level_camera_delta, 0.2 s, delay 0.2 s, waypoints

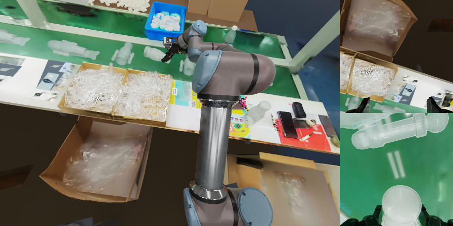R 34 700 817, -53 82 21, -38 0 -93, 60. L -423 326 217, -9 87 48, -98 1 -21, 88. Camera 757, 8 86 50, 100 -9 0

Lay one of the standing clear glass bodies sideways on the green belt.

R499502502500500500460
